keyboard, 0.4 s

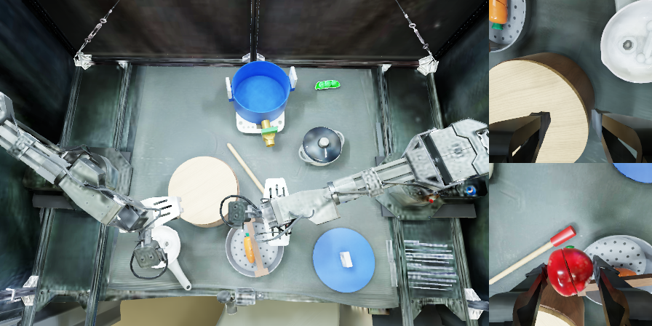R 86 797 108, 5 99 12, 3 12 -99, 51. L -189 773 104, 27 96 7, -93 27 -23, 38. Camera 924, 0 96 29, 100 0 0

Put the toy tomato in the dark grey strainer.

R> a13 f10 s23 i1 q2 x40
